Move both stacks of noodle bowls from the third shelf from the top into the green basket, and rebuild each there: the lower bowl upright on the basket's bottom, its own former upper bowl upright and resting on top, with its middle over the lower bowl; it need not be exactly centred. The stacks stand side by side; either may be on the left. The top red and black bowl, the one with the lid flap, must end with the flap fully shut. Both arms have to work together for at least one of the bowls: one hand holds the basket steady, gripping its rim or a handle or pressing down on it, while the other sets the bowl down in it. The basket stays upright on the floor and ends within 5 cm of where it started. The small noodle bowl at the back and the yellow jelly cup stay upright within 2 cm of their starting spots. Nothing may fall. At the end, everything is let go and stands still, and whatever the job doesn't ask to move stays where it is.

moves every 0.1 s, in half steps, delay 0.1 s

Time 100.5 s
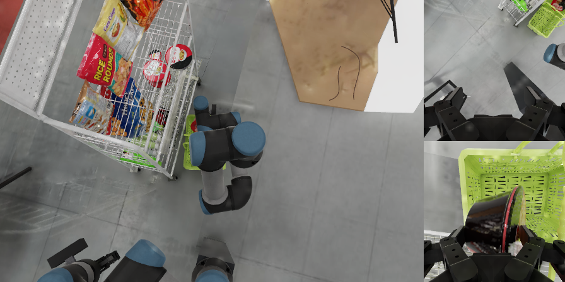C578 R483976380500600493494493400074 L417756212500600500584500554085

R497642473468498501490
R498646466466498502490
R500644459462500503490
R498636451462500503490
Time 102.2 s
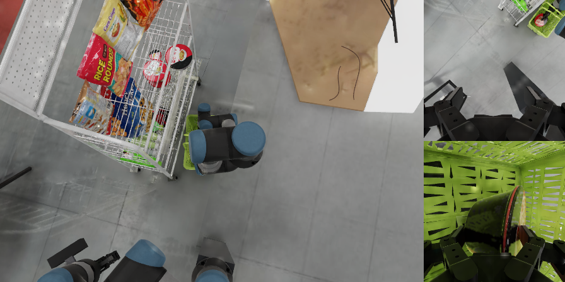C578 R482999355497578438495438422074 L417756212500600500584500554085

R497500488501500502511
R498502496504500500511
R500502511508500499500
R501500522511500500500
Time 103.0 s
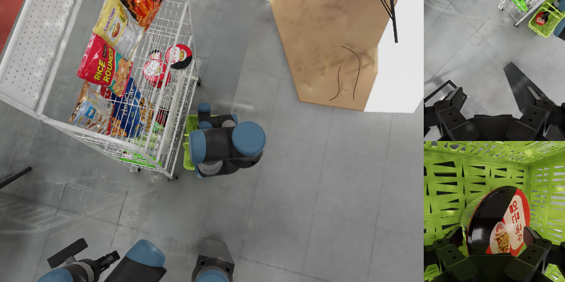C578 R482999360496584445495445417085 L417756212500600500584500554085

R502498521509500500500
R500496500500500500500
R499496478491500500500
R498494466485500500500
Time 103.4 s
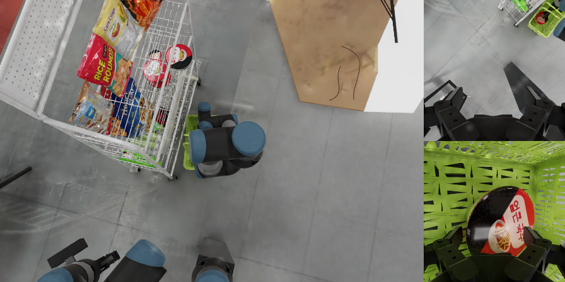C578 R482999361497584446495446416085 L417756212500600500584500554085

R498494466485500500500
R499496477489500500500
R499498478489498500500
R497498477490498502500
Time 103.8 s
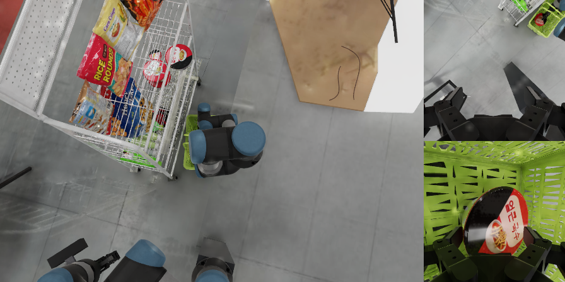C578 R482999356496580440495440421085 L417756212500600500584500554085

R497498473487500501500
R498496475489500500500
R499498477489500500500
R498498481492500501500
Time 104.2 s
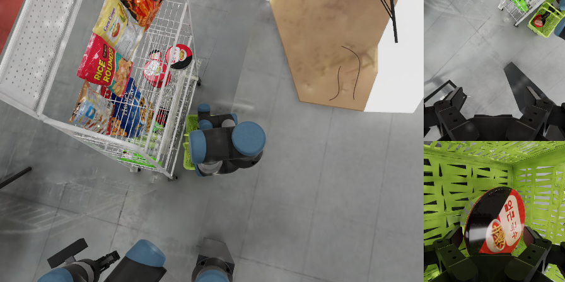C578 R482999351496575433496433426085 L417756212500600500584500554085

R498498486494500501500
R499498487494500501500
R499498487494500501500
R500498485494500501500
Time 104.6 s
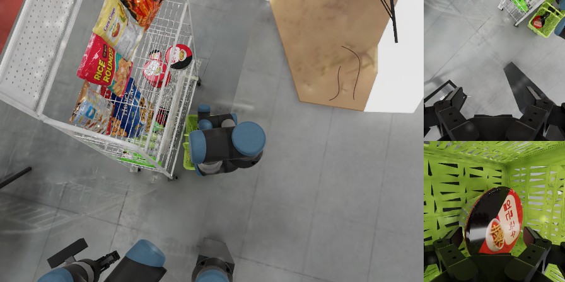C578 R481999349496572431496431428085 L417756212500600500584500554085

R499498487
R499498487496500500500
R499500487494500501500
R501500487
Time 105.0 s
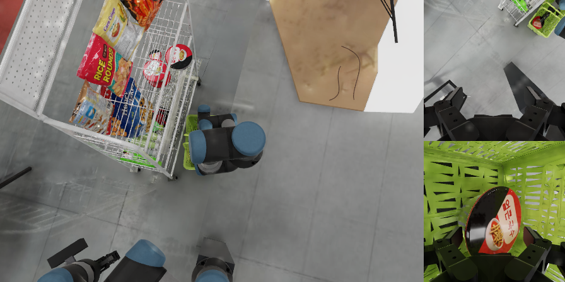C578 R481999348496570429496429430085 L417756212500600500584500554085

R500500489
R500498491497500499500
R500500491
R500500491496500500500
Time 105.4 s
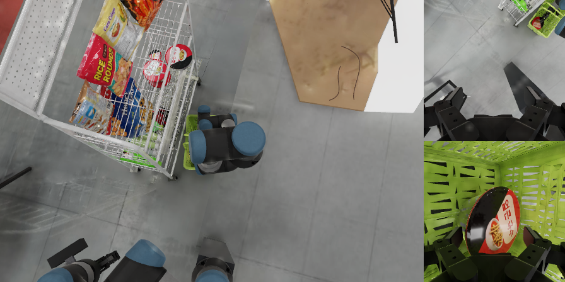C578 R481999346496569427496427432085 L417756212500600500584500554085

R499500492
R499498492
R499498492496500502500
R500500491
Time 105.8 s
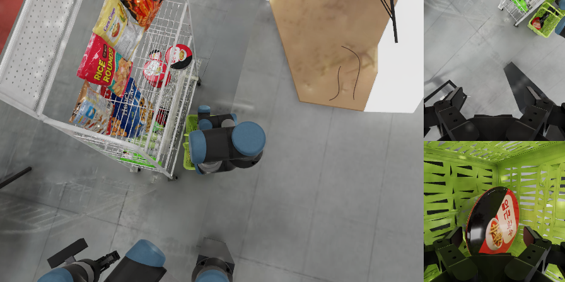C578 R481999345496568426496426433085 L417756212500600500584500554085

R500500491
R499500492497500499500
R498498490
R499500492
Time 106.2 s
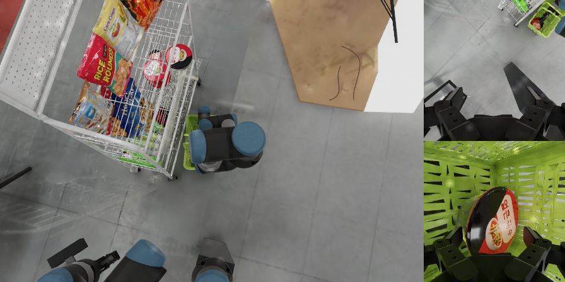C578 R481999344495566425496425434085 L417756212500600500584500554085

R500500496
R500500496
hold
hold
R500500496
R500500496
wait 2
R501496502
R500484520503500501500
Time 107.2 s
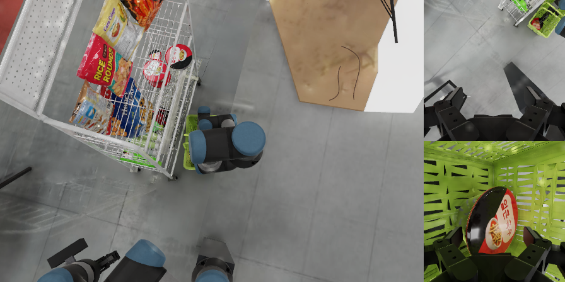C578 R481999344495566425496425434085 L417756212500600500584500554085

R499466542506500499500
R499446564511500500500
R500428576514500498500
R504408583517498499500
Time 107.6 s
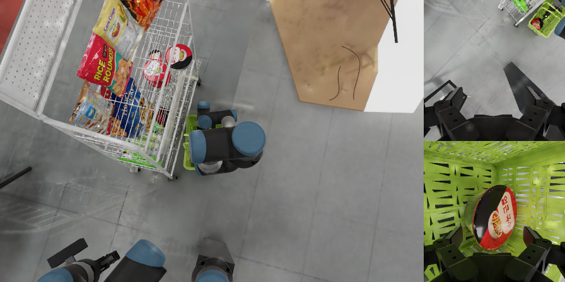C578 R481999354495570429496429430085 L417756212500600500584500554085

R504392583519500498500
R506378580520500500500
R507368571522500499500
R509364561519500498500
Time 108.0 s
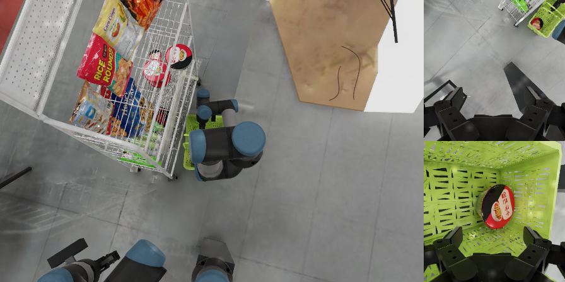C578 R481997369496579438496438421085 L417756212500600500584500554085

R509368546518500496500
R511378535516502497500
R510394522514500498500
R508418514511500500500
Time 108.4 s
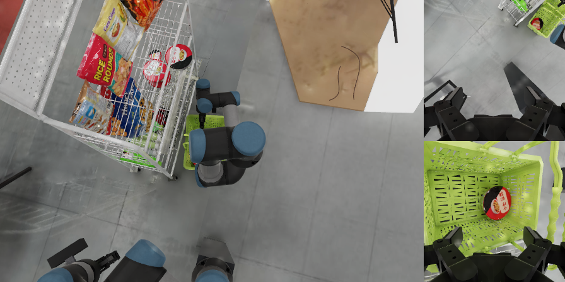C578 R483972377497585448495448415085 L417756212500600500584500554085

R507450506506500499500
R505478502
R502494499
hold
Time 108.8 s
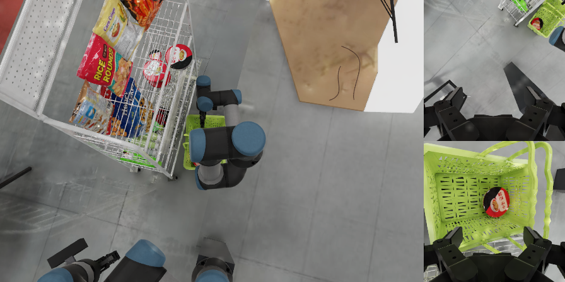C578 R483967378497586450495450414085 L417756212500600500584500554085

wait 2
R501498502502504499500
R498490505503516501500
R493478514507534501500
R489462520508552503500
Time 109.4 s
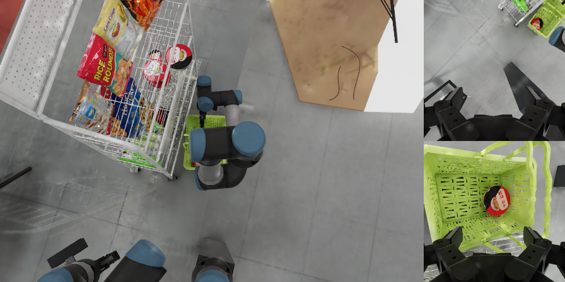C578 R483966378492587452487451414085 L417756212500600500584500554085

R488450527510566502500
R487436534509576505500
R487424541508582508500
R489412544507586512500
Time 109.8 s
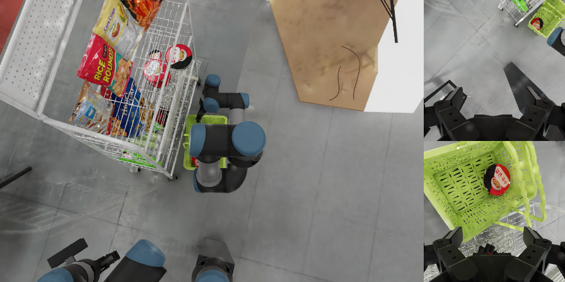C578 R480955384471589465451455425085 L417756212500600500584500554085

R492406547505584515500
R497400547503582516500
R500400546499574518500
R502404540499566518500
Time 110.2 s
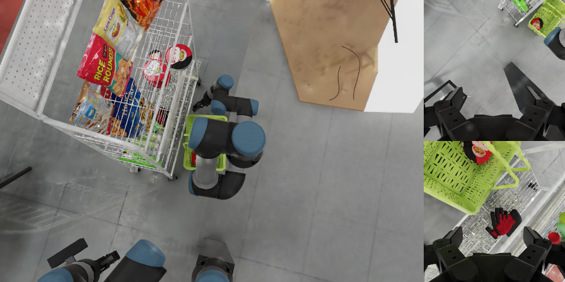C578 R479937393450586488424450458085 L417756212500600500584500554085

R502416534498554516500
R502434525499542513500
R503458516500526509500
R503482507502512504500
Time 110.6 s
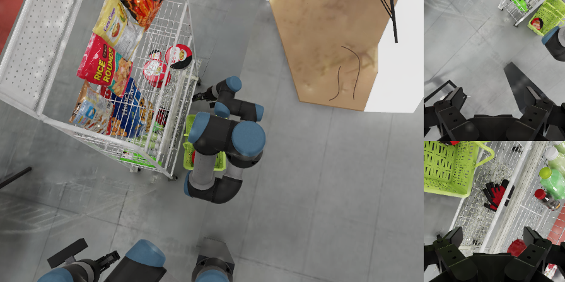C578 R479924397441580503421442481085 L417756212500600500584500554085

R502494504
hold
hold
hold
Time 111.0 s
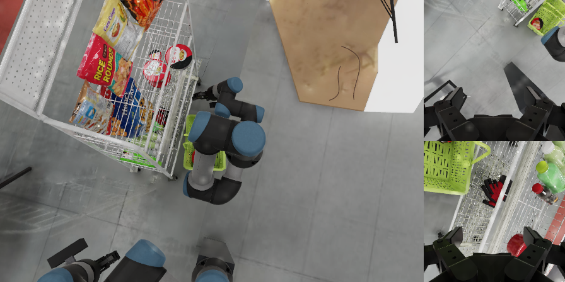C578 R479923398441580505420442482085 L417756212500600500584500554085

R500490509499504503500
R496464526500518511500
R493428549501536522500
R492390567501550532500
R493364575499556542500
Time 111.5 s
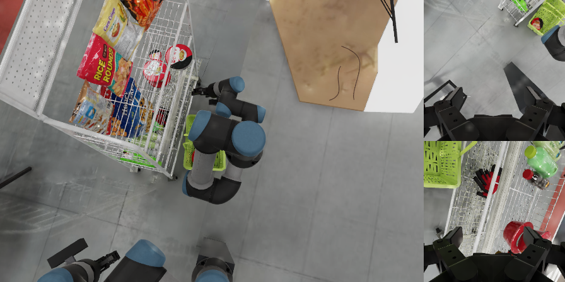C578 R478912405434573516425434496085 L417756212500600500584500554085

R497346573499556548500
R502342565497550549500
R506352550498540546500
R508380534497530538500
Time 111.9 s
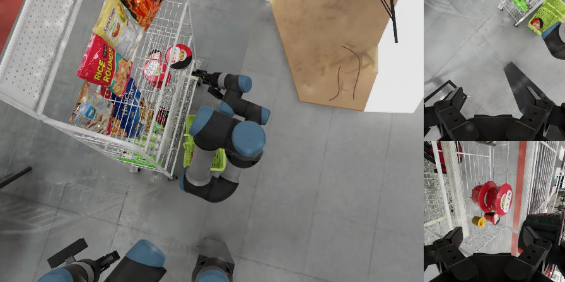C578 R478884417424552539451415517085 L417756212500600500584500554085

R506422519498518525500
R503466507498508512500
R502492504
hold
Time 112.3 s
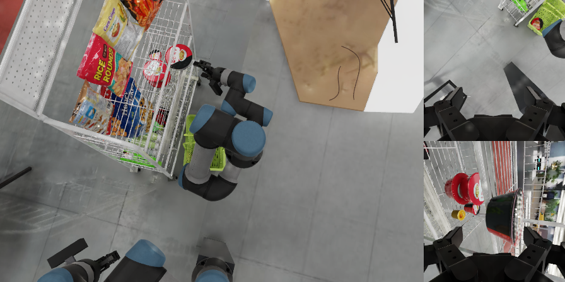C578 R479874419422543544462410521085 L417756212500600500584500554085

hold
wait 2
R497502503
R487508515499500498500
R471514528
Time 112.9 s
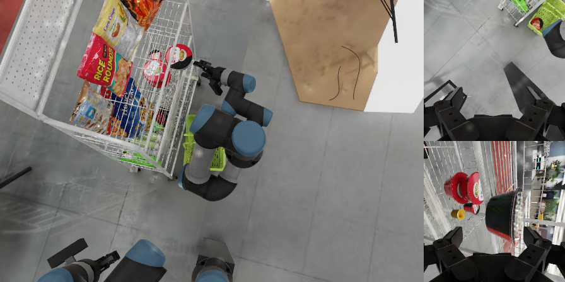C578 R478875420422543545462410522085 L417756212500600500584500554085

R455520537498498496500
R442518543
R433514542
R432510538
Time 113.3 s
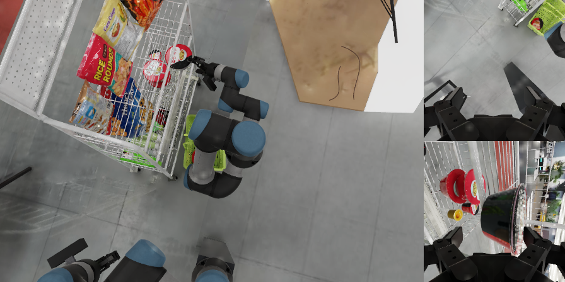C578 R469878427422545544461411522085 L417756212500600500584500554085

R438506529
R458502518501500502500
R480502509
R494502502
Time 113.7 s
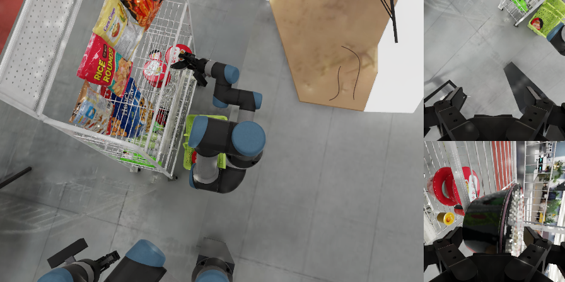C578 R460878431422544544462410521085 L417756212500600500584500554085

hold
hold
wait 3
R500500500500500500473
R500500500500500500473
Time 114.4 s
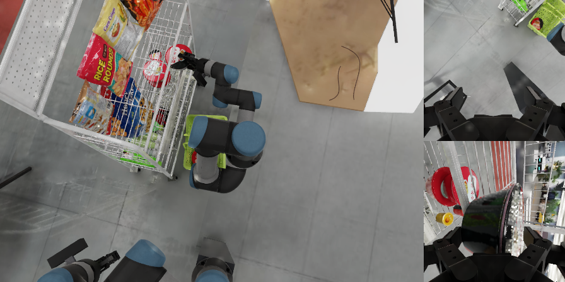C578 R460878431422544544462410521075 L417756212500600500584500554085

R500500500500500500476
R500500500500500500490
R500500500500500500490
R500500500500500500490
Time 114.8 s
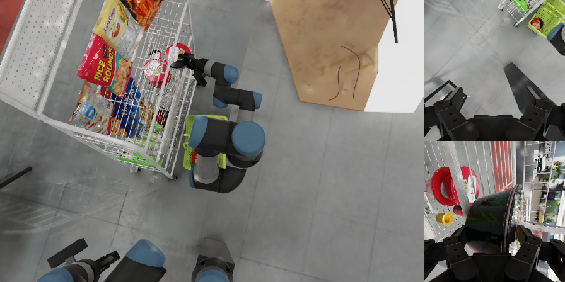C578 R460878431422544544462410521068 L417756212500600500584500554085

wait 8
R506500498
R518498492
R536494482
R553486472
R563478464
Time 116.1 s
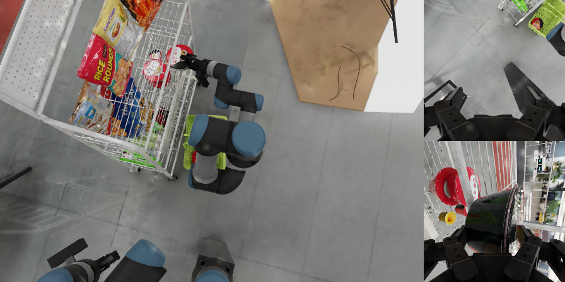C578 R465878429422544544462410522068 L417756212500600500584500554085

R565470459
R561464454503502503490
R554460455504504505490
R547458458505504507490
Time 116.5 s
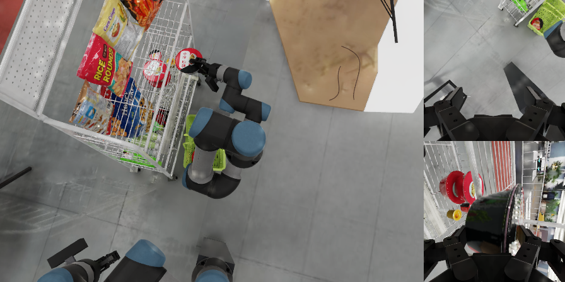C578 R477872421421542545463409521068 L417756212500600500584500554085

R537460464505504507490
R527464471507504506490
R516476482506504504490
R508486492
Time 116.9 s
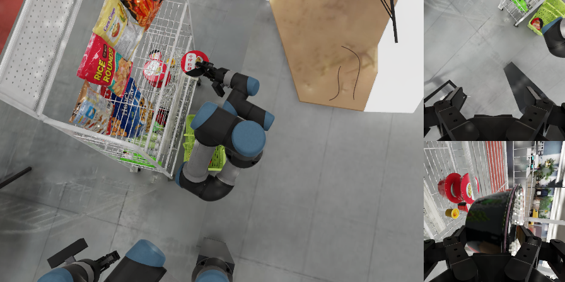C578 R482866415421538548467408519068 L417756212500600500584500554085

R504494498
R502496499
R502496499
R500496500
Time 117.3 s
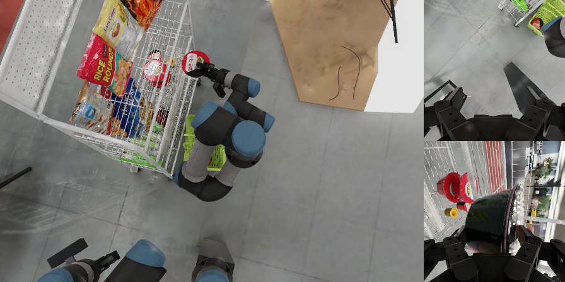C578 R482866415421538548467408519068 L417756212500600500584500554085

R500496500
hold
hold
hold
